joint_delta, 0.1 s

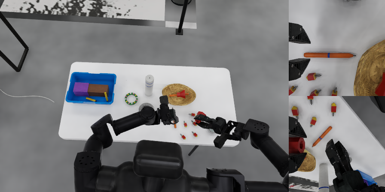R joints -20 -86 48 -100 23 -37 11, 400 -262 162, 39 66 -64, 47 46 75, 33. L joints -47 13 -68 -86 130 16 77, 405 -122 68, 7 -25 -96, 16 -95 26, 33. Camera -26 35 1298, 44 3 -90, 9 -100 1

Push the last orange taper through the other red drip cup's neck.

R500500500500500500500485 L497483494521499499499501
